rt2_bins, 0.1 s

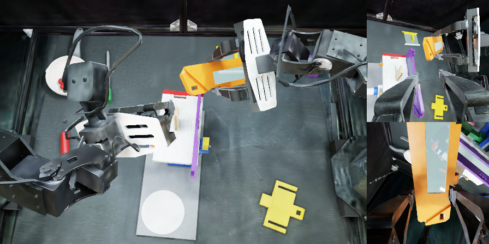R 136 -67 289, 22 63 -75, -87 -21 -44, 48. L 37 25 361, 72 -45 -54, -13 -84 53, 29. Camera -173 -23 868, 35 2 -94, 2 -100 -1

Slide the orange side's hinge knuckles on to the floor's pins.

0 123 138 134 137 119 141 243 128 128 128 128 128 128 131
